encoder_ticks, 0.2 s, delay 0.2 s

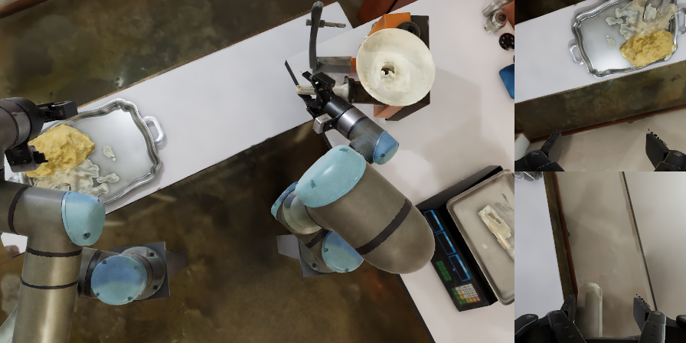R joints 39 -90 157 -176 -25 38, 468 -259 359, 79 47 -39, 47 -7 88, 65. L joints 73 -126 113 -103 -82 -15, 373 343 610, 45 1 -89, -2 100 0, 87. Camera 62 -4 1407, 16 -8 -98, -13 -99 6
2488,1025,3839,49,1767,2475,65,2878,613,3330,876,1109,1872,87

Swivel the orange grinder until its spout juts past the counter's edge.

2571,1169,3809,-312,1700,2748,64,2878,613,3330,876,1109,1872,87
